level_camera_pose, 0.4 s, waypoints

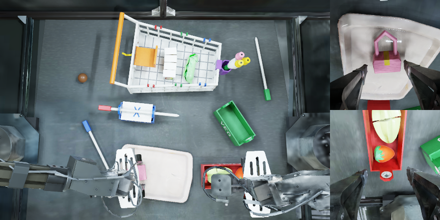R 230 758 -83, 0 100 0, -1 0 100, 59. L -64 834 -77, 20 98 1, -10 1 99, 58. Camera 862, 1 99 14, 100 -1 0
R558690229500600500499500600059 L484708231520598501490501599058

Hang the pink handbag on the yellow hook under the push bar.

R558690229500600500499500600061 L483711231518598502489500599029
